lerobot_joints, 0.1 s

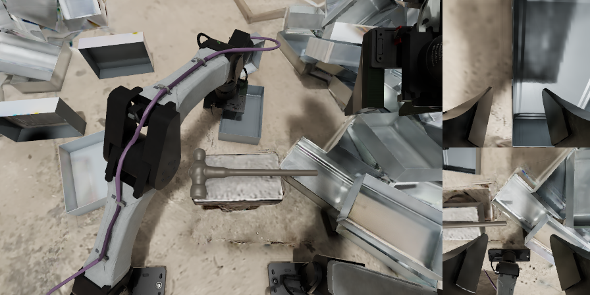R joints -11 85 109 -87 -4 -9, 273 -266 302, 45 -1 -89, -2 -100 0, 87. L joints -29 142 127 -57 -7 -18, 462 -29 33, 33 -5 -94, -17 -99 0, 68. Camera 78 1 559, 44 -3 -90, -2 -100 2
{"right_j1.pos": -11.0, "right_j2.pos": 85.4, "right_j3.pos": 109.3, "right_j4.pos": -87.2, "right_j5.pos": -4.5, "right_j6.pos": -8.8, "right_grip.pos": 100, "left_j1.pos": -28.8, "left_j2.pos": 142.2, "left_j3.pos": 127.1, "left_j4.pos": -56.6, "left_j5.pos": -6.6, "left_j6.pos": -18.3, "left_grip.pos": 78}

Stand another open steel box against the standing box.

{"right_j1.pos": -11.0, "right_j2.pos": 85.4, "right_j3.pos": 109.3, "right_j4.pos": -87.2, "right_j5.pos": -4.5, "right_j6.pos": -8.8, "right_grip.pos": 100, "left_j1.pos": -28.1, "left_j2.pos": 143.1, "left_j3.pos": 126.3, "left_j4.pos": -53.9, "left_j5.pos": -6.5, "left_j6.pos": -17.6, "left_grip.pos": 78}
